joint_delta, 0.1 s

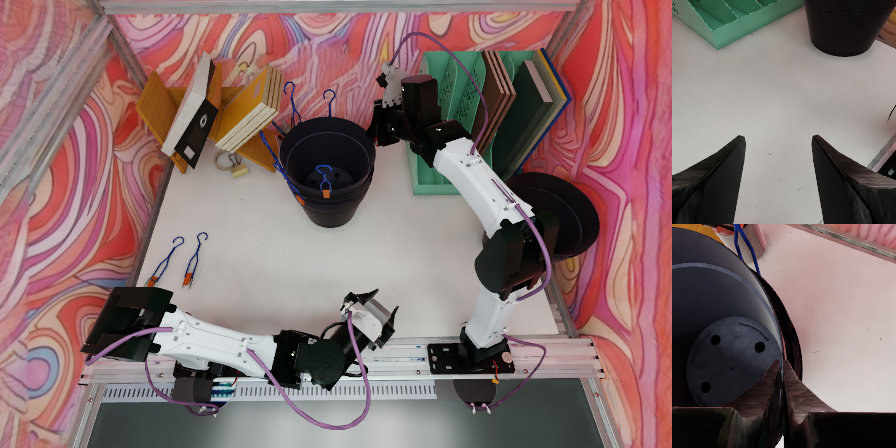R joints 21 107 105 -24 -12 6, 494 -73 268, 74 50 -45, 47 -86 -18, 2. L joints -99 81 39 40 -56 0, 80 -80 215, 73 -68 -1, -68 -73 -3, 48. Camera -111 15 849, 50 0 -86, -1 -100 -1

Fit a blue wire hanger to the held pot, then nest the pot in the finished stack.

R500526499496496495498 L500500500500500500501
